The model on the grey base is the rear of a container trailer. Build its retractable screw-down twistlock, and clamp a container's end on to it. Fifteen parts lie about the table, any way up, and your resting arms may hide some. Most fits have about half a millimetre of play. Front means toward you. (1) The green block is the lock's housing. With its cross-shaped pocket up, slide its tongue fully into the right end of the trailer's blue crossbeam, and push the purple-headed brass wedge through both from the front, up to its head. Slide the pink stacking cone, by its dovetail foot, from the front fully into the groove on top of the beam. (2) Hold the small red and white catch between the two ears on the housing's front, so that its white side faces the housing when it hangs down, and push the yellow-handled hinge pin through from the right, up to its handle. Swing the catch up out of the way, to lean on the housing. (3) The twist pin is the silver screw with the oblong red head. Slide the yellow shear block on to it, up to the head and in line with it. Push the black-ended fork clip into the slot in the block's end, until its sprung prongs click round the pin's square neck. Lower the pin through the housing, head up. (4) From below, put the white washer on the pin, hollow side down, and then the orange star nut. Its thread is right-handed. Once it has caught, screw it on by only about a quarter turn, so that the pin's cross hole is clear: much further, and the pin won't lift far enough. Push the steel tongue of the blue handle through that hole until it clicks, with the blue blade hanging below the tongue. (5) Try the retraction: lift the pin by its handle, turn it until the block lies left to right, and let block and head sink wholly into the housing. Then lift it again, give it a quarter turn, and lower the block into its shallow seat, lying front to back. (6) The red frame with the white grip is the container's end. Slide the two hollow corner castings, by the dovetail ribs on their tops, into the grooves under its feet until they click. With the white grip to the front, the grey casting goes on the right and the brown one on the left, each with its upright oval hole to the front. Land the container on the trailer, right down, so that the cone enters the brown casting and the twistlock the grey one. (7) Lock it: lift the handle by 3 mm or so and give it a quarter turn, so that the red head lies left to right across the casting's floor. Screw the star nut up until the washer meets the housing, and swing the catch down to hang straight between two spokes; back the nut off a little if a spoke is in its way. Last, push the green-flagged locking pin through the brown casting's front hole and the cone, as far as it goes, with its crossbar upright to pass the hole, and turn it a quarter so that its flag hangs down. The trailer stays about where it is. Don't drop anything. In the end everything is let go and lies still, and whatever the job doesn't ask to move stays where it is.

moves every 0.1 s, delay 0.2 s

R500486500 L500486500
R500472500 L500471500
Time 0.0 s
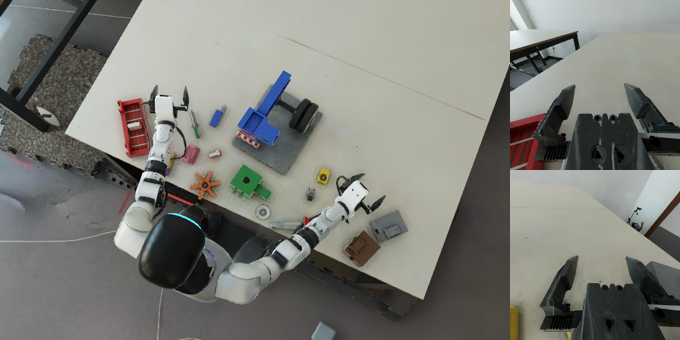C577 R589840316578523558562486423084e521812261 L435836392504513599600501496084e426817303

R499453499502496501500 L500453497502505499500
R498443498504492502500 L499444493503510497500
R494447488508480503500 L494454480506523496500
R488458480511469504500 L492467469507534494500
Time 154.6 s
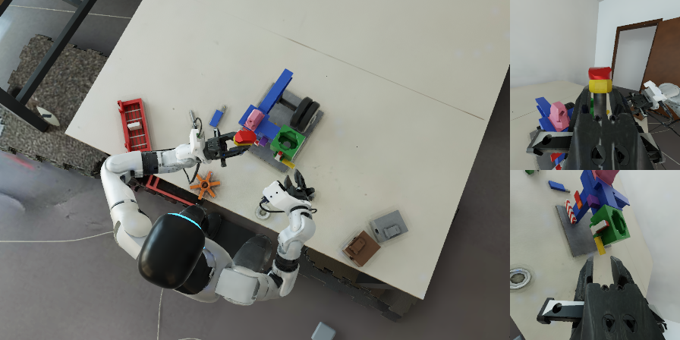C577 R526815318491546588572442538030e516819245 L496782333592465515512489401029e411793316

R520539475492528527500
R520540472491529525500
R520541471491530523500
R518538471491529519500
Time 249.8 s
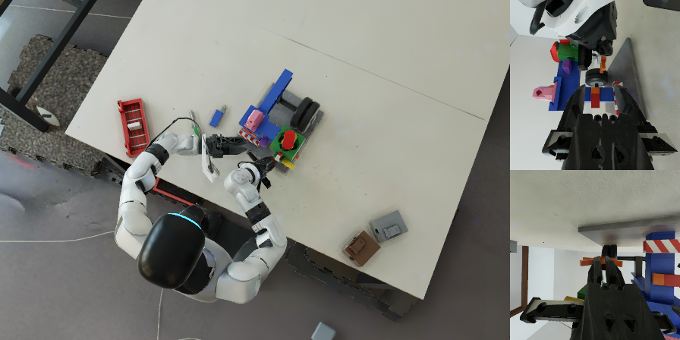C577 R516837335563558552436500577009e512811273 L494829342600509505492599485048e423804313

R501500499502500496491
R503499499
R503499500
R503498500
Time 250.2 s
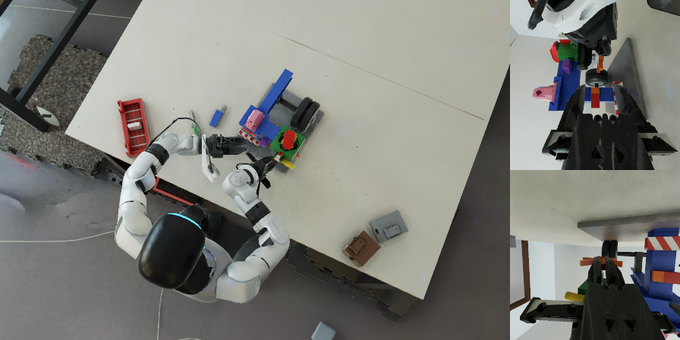C577 R516836335566552554436500577009e513810273 L494829342600509505492599485048e423804313

R503498500
R502498500
R502499500
hold
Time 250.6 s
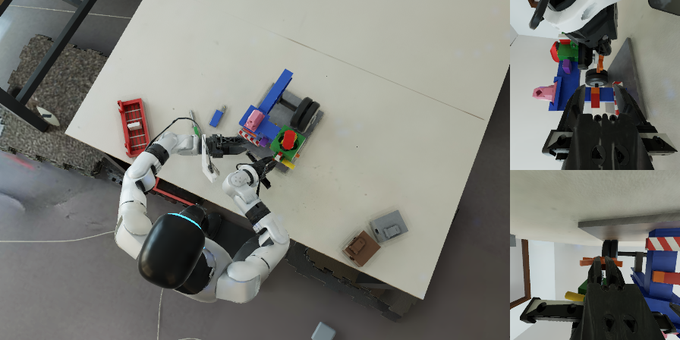C577 R516836335566552554436501577009e513810273 L494829342600509505492599485048e423804313

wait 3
R501498500
R501496500
R500493500
R499492501
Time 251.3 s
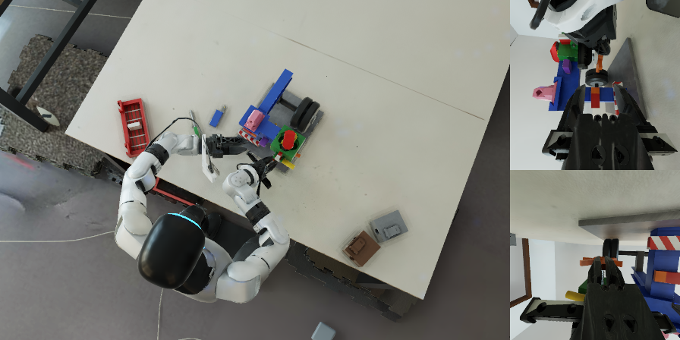C577 R517835335567551554437501577009e513809273 L494829342600509505492599485048e423804313

R498493500e506490505
R499493500e503496502
R498495499
R499494499
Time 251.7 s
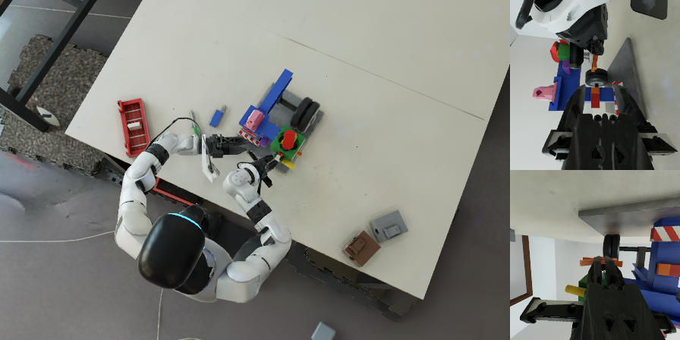C577 R518832335567550555437501577009e514808274 L494829342600509505492599485048e423804313

R500490500
R501488501
R500500500500500500492
R500500500
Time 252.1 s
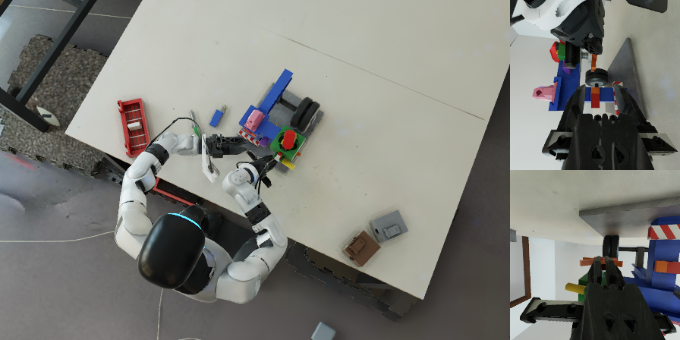C577 R517831335566552554436501577009e512811273 L494829342600509505492599485048e423804313

hold
hold
hold
hold
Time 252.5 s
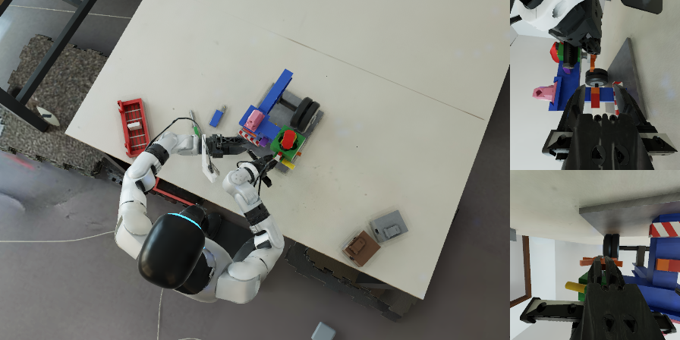C577 R517830335567552554437501577009e510813272 L494829342600509505492599485048e423804313

R499498501500499499492
R499496501
R499495501
R499494501
R500497500
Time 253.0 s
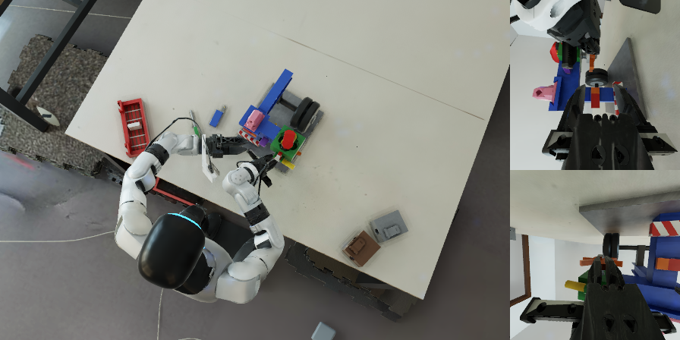C577 R517829335567551554436501577009e510813272 L494829342600509505492599485048e423804313

R500498500
hold
hold
hold
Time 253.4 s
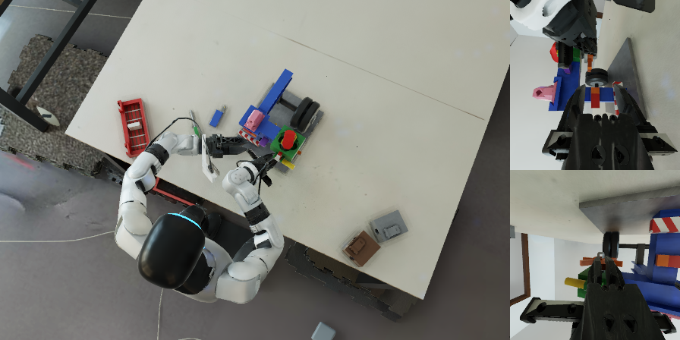C577 R517828335567551554436502577009e511812272 L494829342600509505492599485048e423804313

hold
R500499500501494501492
R501499499501488501492
R500499498501483502492
R500499498501481501492e528490484
R500499498501481501492e529486484
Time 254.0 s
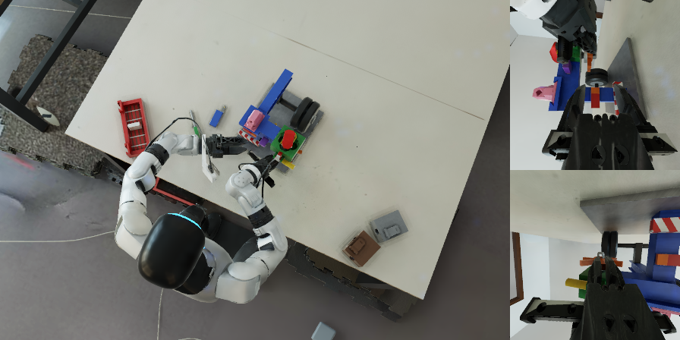C577 R518828335562551560430501571009e514812270 L494829342600509505492599485048e423804313

R499500498500481501492
R500500499500482502492
R501500499501481501492
R501500499501481501492
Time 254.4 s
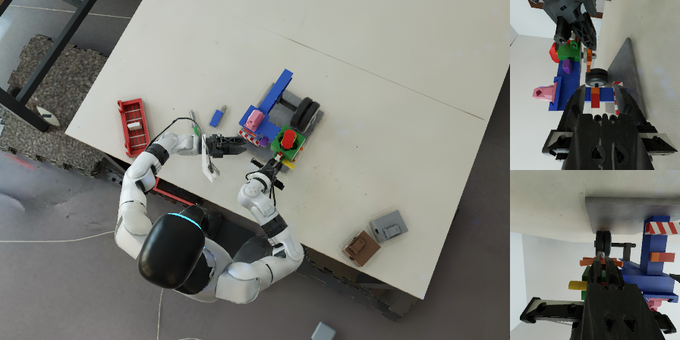C577 R519828334547550573416501554009e523808263 L494829342600509505492599485048e423804313

R502499499502481501492
R502500500502482501492
R502500500502481501492e515480485
R503500501502481501492e514478488
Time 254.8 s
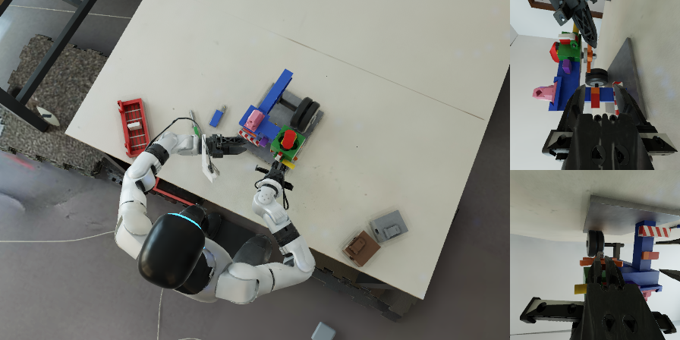C577 R520828333529550582406500533009e530803257 L494829342600509505492599485048e423804313

R503500500502481501492
R503500501502482502492
R503499501501482501492
R504499501501482501492
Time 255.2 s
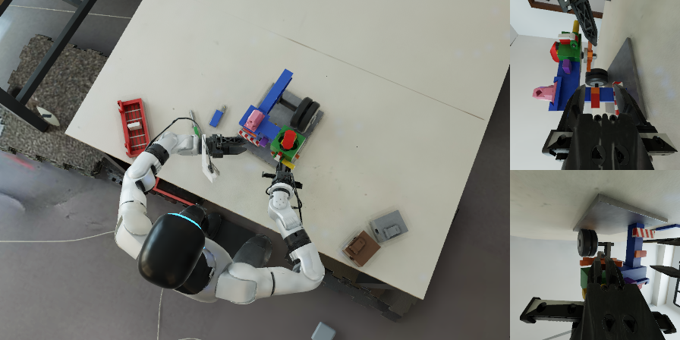C577 R522828333509548587401500511009e534797252 L494829342600509505492599485048e423804313

R504499501501481501492
R504499502501481501492e504485503
R504499502500481501492e503485506
R504500501500481501492
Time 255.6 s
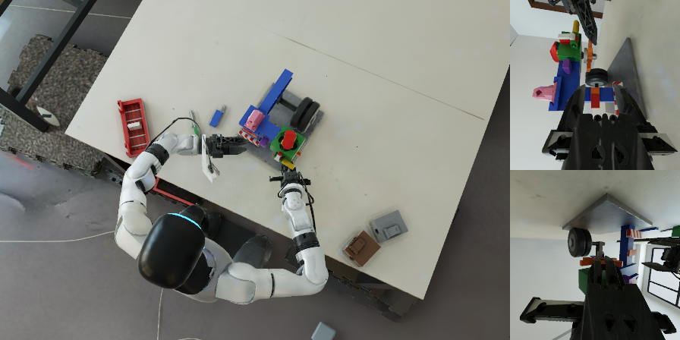C577 R523828333490548587401499489009e536793250 L494829342600509505492599485048e423804313

R503499501501482502492
R504499502501481501492
R504499502501481501492
R504499502500481501492e496496521
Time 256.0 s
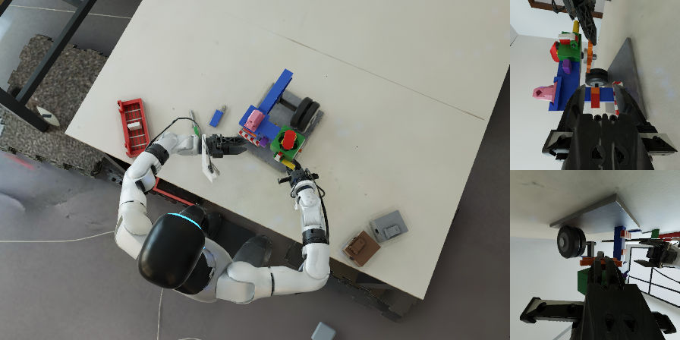C577 R525828333468547582406499465009e536790254 L494829342600509505492599485048e423804313

R504499502500481501492
R504500502500482501492
R505499502500483501492
R504499501500488500492
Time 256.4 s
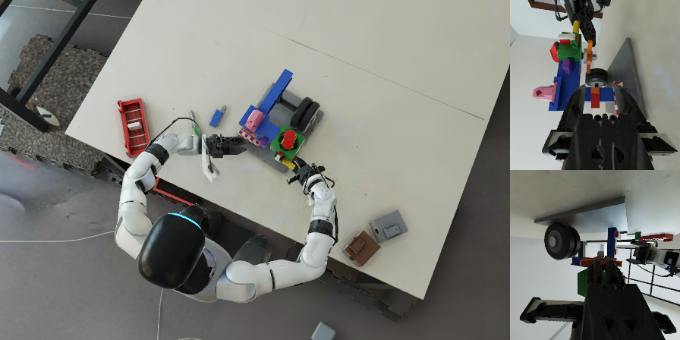C577 R526828334450547573417498444009e534790261 L494829342600509505492599485048e423804313

R504498500500495499492
R501498500
hold
R500498501
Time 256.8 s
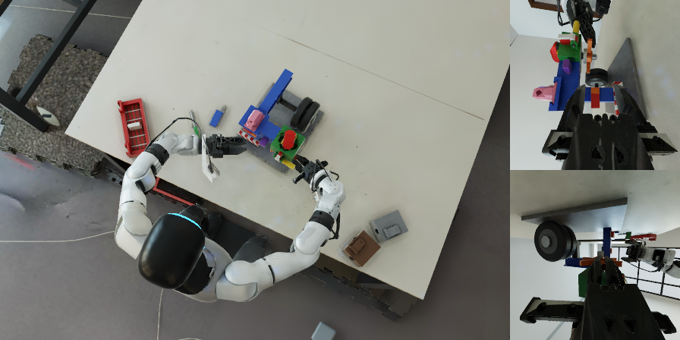C577 R527828335443548567423498436009e531791267 L494829342600509505492599485048e423804313

R500498501
hold
hold
hold
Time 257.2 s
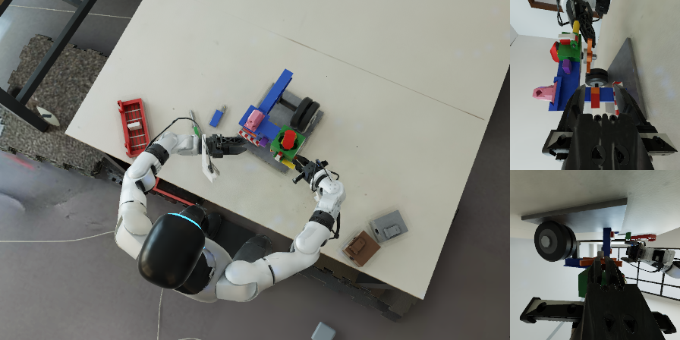C577 R527828335443548567423498436009e531791267 L494829342600509505492599485048e423804313

R500500500
R500501500
R500502500
R499503500
R499504500
R499505500
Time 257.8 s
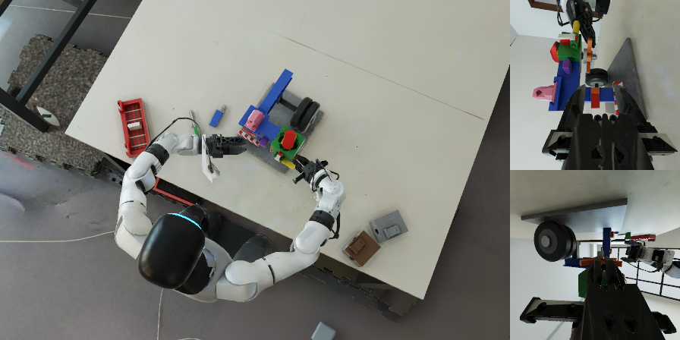C577 R527828335443548567423498436009e531791267 L494829342600509505492599485048e423804313

R500500500
hold
hold
R501500500
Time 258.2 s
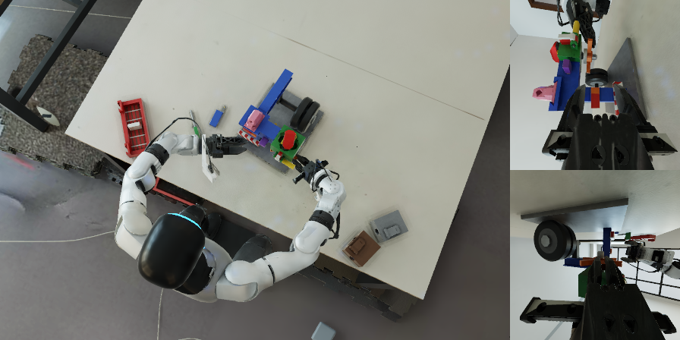C577 R527828335443548567423499436009e531791267 L494829342600509505492599485048e423804313

hold
R501500500500500500514
R501500500501500500507
hold
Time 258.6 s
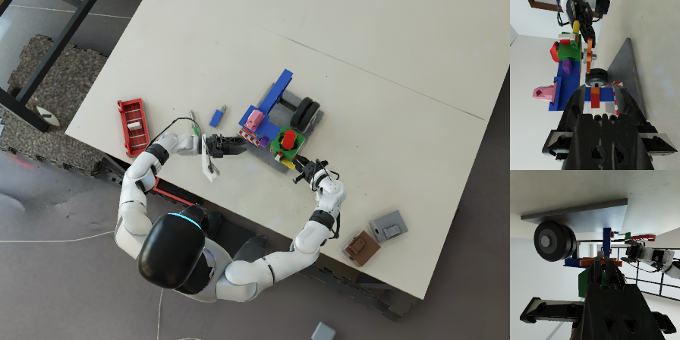C577 R527828335443548566424498435010e531791267 L494829342600509505492599485048e423804313

R504500500
R504500499
R503500499
R502501499
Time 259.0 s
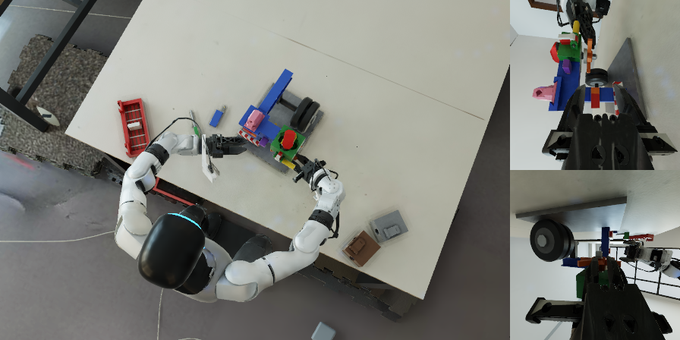C577 R526828335442548566425499434016e531791267 L494829342600509505492599485048e423804313

hold
hold
R505496495
R510492489
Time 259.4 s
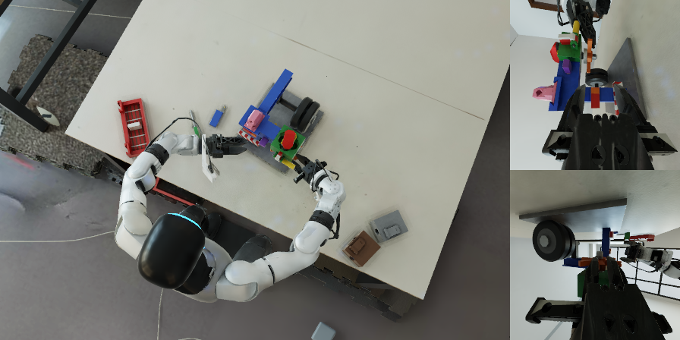C577 R527828334442548566424499435016e531791267 L494829342600509505492599485048e423804313

R513489485
R511489484
R506493490
R501497495
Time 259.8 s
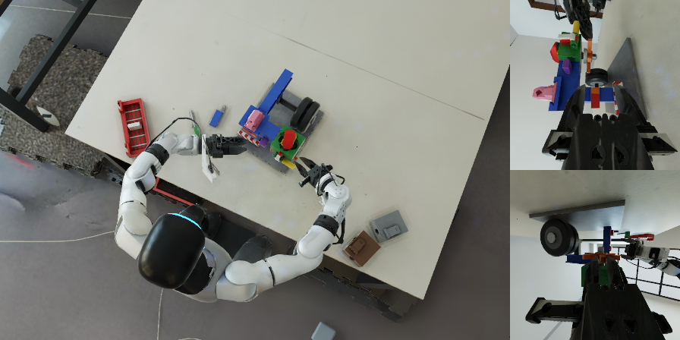C577 R531825330443548567423500436016e533790264 L494829342600509505492599485048e423804313

hold
hold
hold
hold
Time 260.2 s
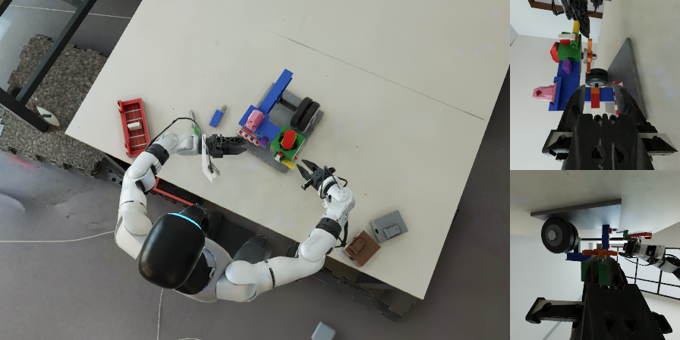C577 R532824329443547567424499435016e534789262 L494829342600509505492599485048e423804314

R504499501500506507500 L495503504505501507490
R507496502501512513500 L491506508509502514490
R511493504501520522500 L486511512516504524494
R512490506500525528500 L482515515519504530500
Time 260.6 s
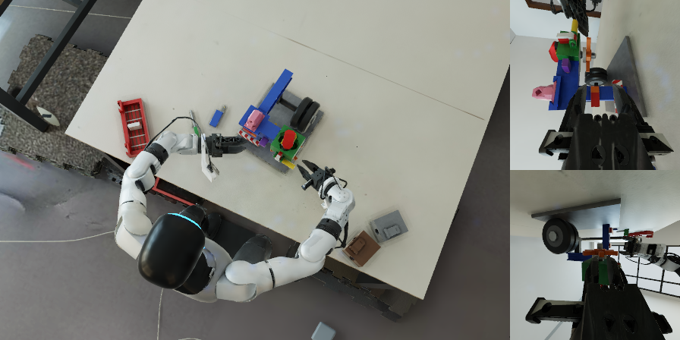C577 R532824329443545569421495438016e534789261 L493829343599513504488599488042e422803314

R512489508499526532500 L477517517521504534500
R512488508498526533500 L476517517521504535500
R512488507497525533500 L475516518521503535500
R512489506496525534500 L473516518521503535500
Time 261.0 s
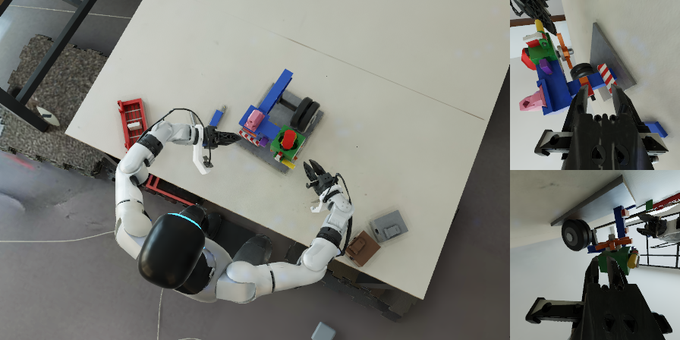C577 R537822330455530584412468464016e535791256 L487833348589546506454588511039e420796317

R511489505495524535500 L471515519522502535500
R510489504494523536500 L471513520522501535500
R509488503493521536500e503493491 L470510521523501535500
R508489502493520537500e503492492 L469508522523500534500
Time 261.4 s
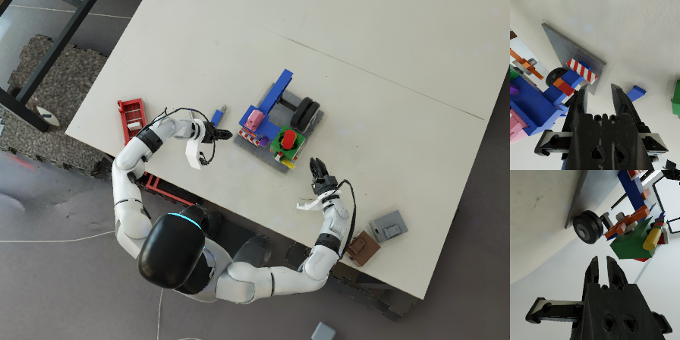C577 R542820332474521594426433495016e536791251 L478838354563575518424556533039e419791319

R508490499491519537500 L472506520521500531500
R506491498491518538500 L475504518519500527500
R506488496490517538500 L485502512512500516500
R505487495491516539500 L492500507507500508500
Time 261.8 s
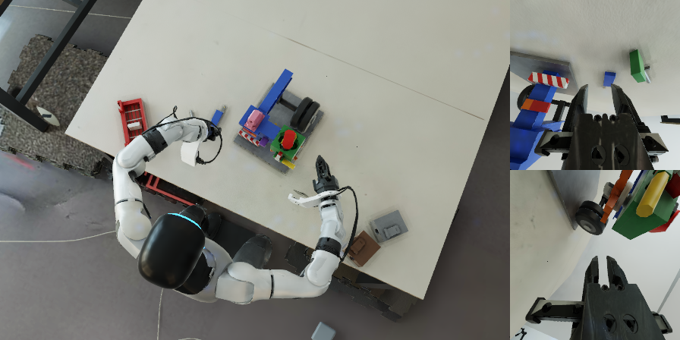C577 R547817331492525596468408521016e537788248 L468841361528588539410509543039e421788319

R504485492491514540500 L497498505503499502500
R503485491491513540500 L499498503
R502483488492512541500 L499498504
R500483487493511542500 L499498503
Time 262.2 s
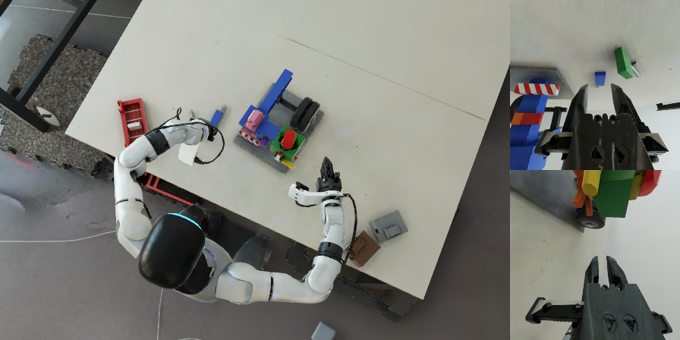C577 R549814329497534594511407534016e537786244 L466842362523587543410502544039e421788320

R500482485495509542500 L500498503
R499480484496508543500 L500498503
R499478482498507543500 L500499502
R499477482500506543500
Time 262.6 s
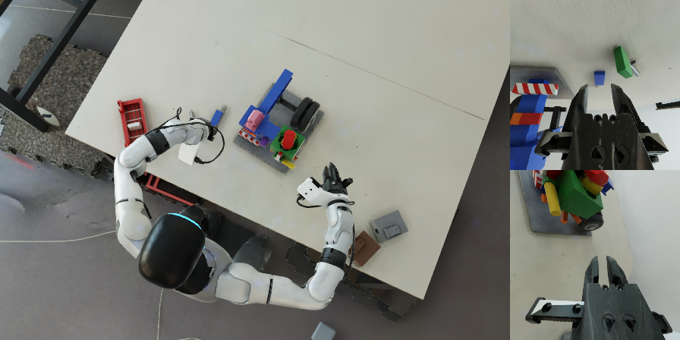C577 R550810323491541591558428538016e537782240 L466842362522587544410501544039e422788320

R498476481502504543500
R499474481504504543500
R501474482506503538500
R500475484507502533500
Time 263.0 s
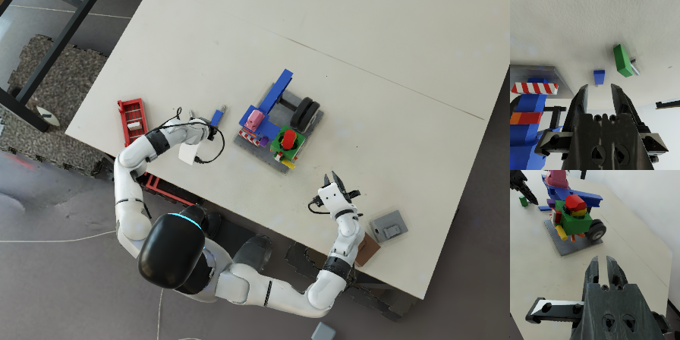C577 R549804316477535591588469534016e537778236 L466841362522587544410501544039e422788320

R501483491506501520500
R501489496503501509500
R501495500
R501498499
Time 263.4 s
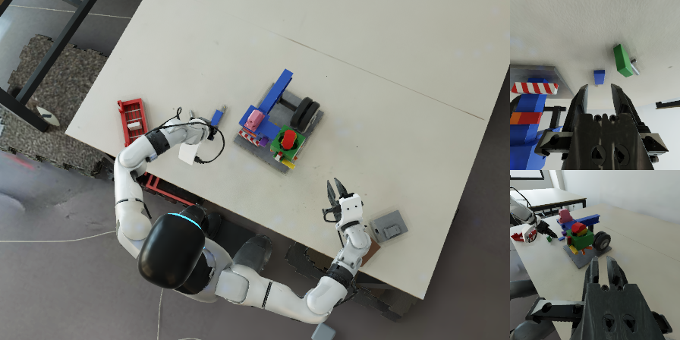C577 R549797311470521593595499531016e536777233 L466841362522587544410501543039e422788320

hold
hold
hold
hold
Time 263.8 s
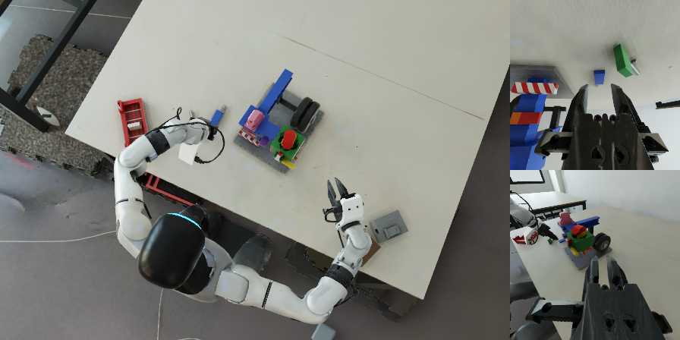C577 R550797311470520593595500530016e536777233 L466841362522587544410501543039e422788320

hold
L501503503
L502507506
L502510508
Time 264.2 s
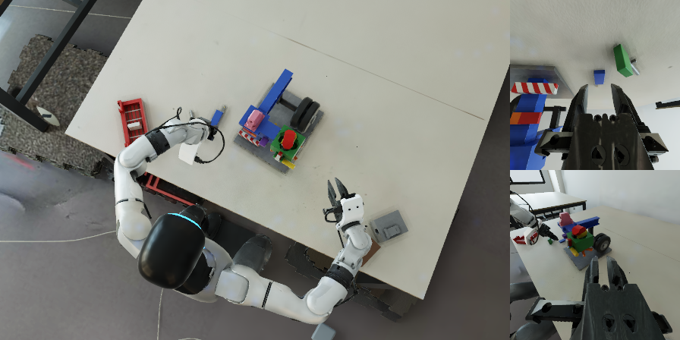C577 R550797311470520593595500530016e536777233 L466841363523587544410501543039e422788320

L500512509501499501500
L500515511
L501519512
L498516511
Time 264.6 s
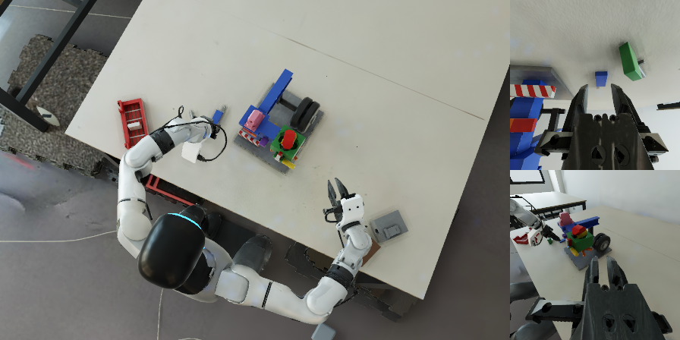C577 R550797311470520593595500530016e536777233 L468845365524586544410502543039e426789320

L496510509
L495505505
L496503502
L497501501
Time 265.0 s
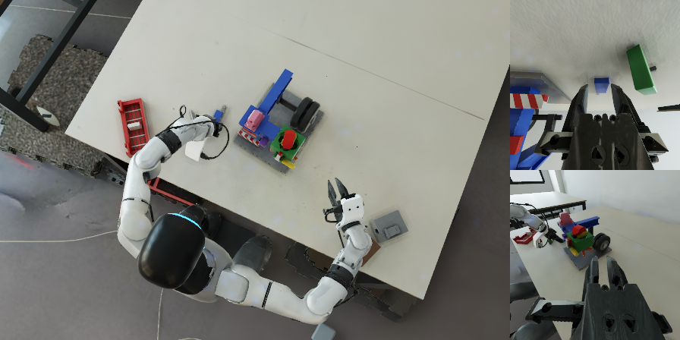C577 R550797311471520593595500530016e536776233 L469849368523586545410502543039e431791319

L497501501
L497501501
L497501500
hold
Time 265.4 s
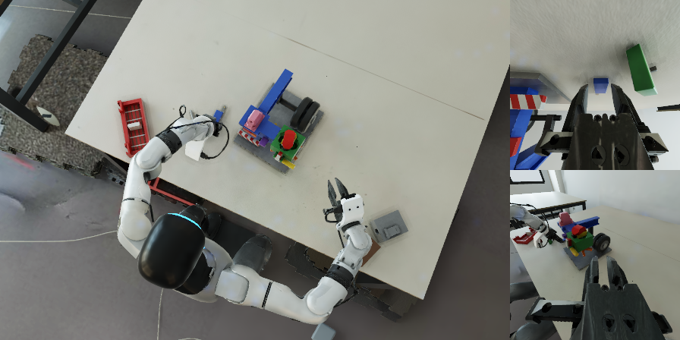C577 R550797311471520593595500530016e536776233 L469849368523586545409502542039e431791319

hold
hold
hold
L500500500500500501461
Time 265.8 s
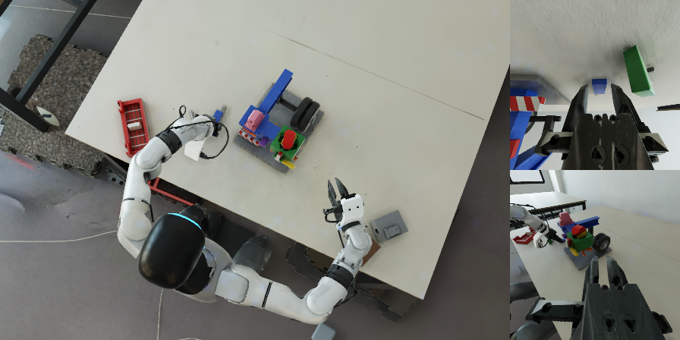C577 R550797311471520593595500530016e536776233 L468850368522586545410501543039e431791319

L500500500500500500461
L500500500500499500477
L501500500500500500478
L500501500500500500478
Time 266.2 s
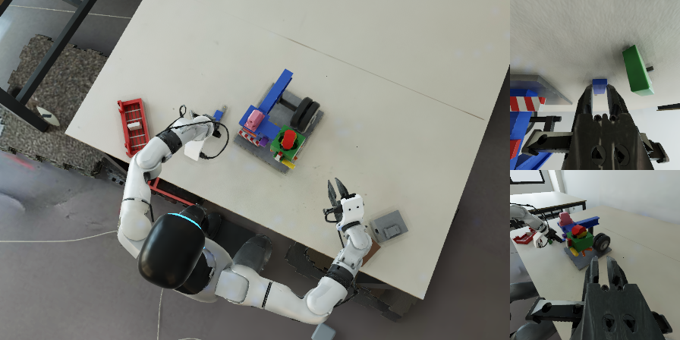C577 R550797311471520593595500530016e536776233 L468850368522586545410500543022e431791319

L501501500500500500478
hold
hold
hold
